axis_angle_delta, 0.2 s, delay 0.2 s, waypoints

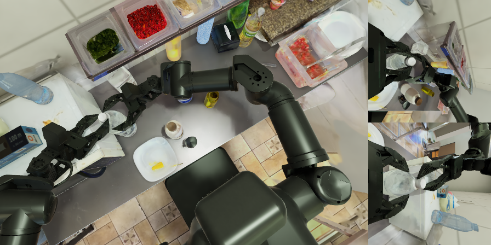R 502 224 256, 0 95 -30, 100 0 1, 77. L 498 218 315, 44 -65 -62, -83 -56 0, 33. Camera 238 29 1006, 14 -8 -99, -51 -86 0

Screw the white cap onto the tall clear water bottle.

right position: 0.0 -0.1 -0.2; rotation: -0.75 0.60 -0.28 0.7; gripper: 6.5
left position: 0.7 0.5 -0.2; rotation: 0.00 0.01 -1.00 39.4; gripper: 2.2
